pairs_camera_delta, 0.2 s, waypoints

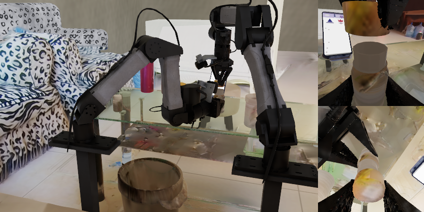R 235 -96 1176, 0 93 36, -8 -36 93, 39. L 230 -16 1194, 67 -23 71, 74 21 -64, 43. Camera 412, 0 -95 -32

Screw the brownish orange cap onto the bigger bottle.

R: position x=+0 y=+14 z=+3 rotation rx=-1.9 ry=+0.0 rz=-0.1 grip=-39 | L: position x=+0 y=+6 z=+2 rotation rx=-0.6 ry=-0.5 rz=+1.4 grip=-43
